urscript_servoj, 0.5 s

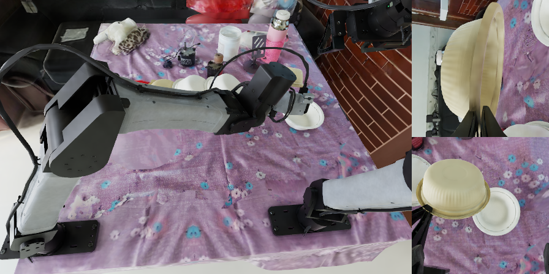R joints -12 77 99 -83 -7 -12, 277 -350 308, 49 2 -87, 2 -100 0, 98. L joints -69 129 100 9 -32 66, 313 -249 174, 78 -55 -30, -37 -1 -93, 6. Camera -101 -13 561, 55 -8 -83, -8 -100 5
servoj([-0.2180, 1.3438, 1.7209, -1.4546, -0.1206, -0.2052]) # right
rq_move(0) # right
servoj([-1.1981, 2.2573, 1.7454, 0.1538, -0.5519, 1.1565]) # left
rq_move(239) # left

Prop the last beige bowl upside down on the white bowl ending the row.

servoj([-1.1599, 2.3476, 1.6891, 0.3123, -0.6703, 1.6444]) # left
rq_move(255) # left
